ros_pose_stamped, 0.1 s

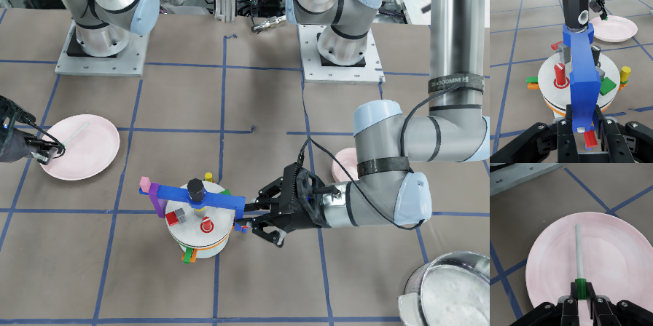R 413 -401 58, -48 31 -82, 55 84 0, 13. L 618 51 152, -13 -79 -60, -99 17 -1, 26. Camera 876 14 801, -50 5 -86, 1 100 5
right_pose: {position: {x: 0.4130, y: -0.4005, z: 0.0582}, orientation: {x: -0.272, y: -0.915, z: -0.085, w: 0.286}}
right_gripper: {position: 0.0134}
left_pose: {position: {x: 0.6176, y: 0.0515, z: 0.1516}, orientation: {x: 0.573, y: -0.686, z: 0.292, w: 0.340}}
left_gripper: {position: 0.0265}

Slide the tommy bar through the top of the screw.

right_pose: {position: {x: 0.4356, y: -0.3937, z: 0.0725}, orientation: {x: -0.288, y: -0.912, z: -0.090, w: 0.280}}
right_gripper: {position: 0.0001}
left_pose: {position: {x: 0.6175, y: 0.0513, z: 0.1517}, orientation: {x: 0.573, y: -0.686, z: 0.293, w: 0.340}}
left_gripper: {position: 0.0004}
